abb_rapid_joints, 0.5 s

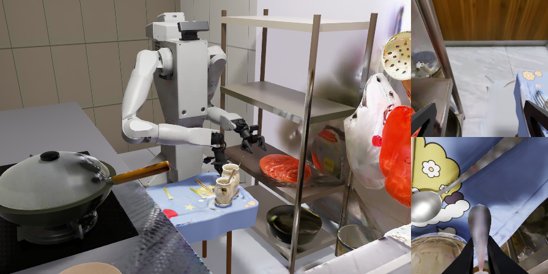R joints -44 -30 88 103 69 36 65, 400 51 64, 18 12 -98, -48 88 2, 14. L joints -32 5 2 -125 4 26 0, 435 245 187, 92 -1 -40, -1 -100 -1, 89. Camera 1936 -859 938, -83 43 -34, 46 89 0
T_ROB_R: MoveAbsJ [-43.9,-30.4,88.0,103.4,68.7,35.9,65.2], vmax, fine, tool0;
T_ROB_R: g_MoveTo 13.8;
T_ROB_L: MoveAbsJ [-32.0,4.6,1.9,-125.1,4.3,26.4,0.2], vmax, fine, tool0;
T_ROB_L: g_MoveTo 89.2;

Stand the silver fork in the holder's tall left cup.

T_ROB_R: MoveAbsJ [-43.8,-29.1,75.0,106.5,40.7,24.1,72.2], vmax, fine, tool0;
T_ROB_R: g_MoveTo 8.3;
T_ROB_L: MoveAbsJ [-32.1,4.6,1.9,-124.9,4.3,26.0,0.2], vmax, fine, tool0;
T_ROB_L: g_MoveTo 89.1;
